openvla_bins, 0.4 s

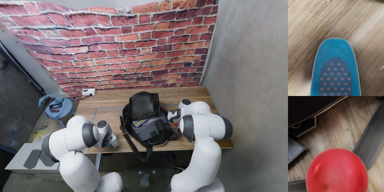R 324 226 1208, 3 65 76, 28 -74 62, 77. L -288 381 1147, 3 65 76, 71 52 -47, 75. Camera 1165, -3 -65 -76

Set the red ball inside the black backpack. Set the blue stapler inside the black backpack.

125 141 145 128 128 128 255 135 136 146 128 128 129 229
